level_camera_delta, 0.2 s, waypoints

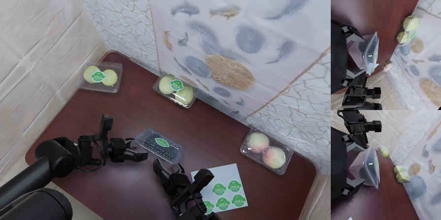R -1 899 125, -40 38 83, 70 72 0, 85. L -78 896 168, 91 39 10, 37 -70 -62, 86. Camera 980, 0 94 34, 100 0 0

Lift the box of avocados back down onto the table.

R487505487513499494498 L498506482510501492497
